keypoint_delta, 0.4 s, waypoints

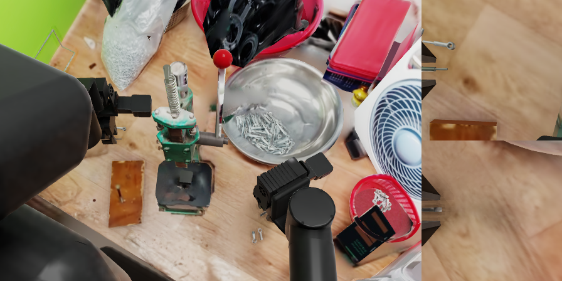R 137 919 257, 0 100 0, 50 0 -87, 26. L -261 920 454, 1 100 0, 3 0 -100, 21. Camera 947, 0 90 43, 100 0 0

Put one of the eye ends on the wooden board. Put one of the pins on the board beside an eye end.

R503508502503500496498500504 L504508501500501505500500496
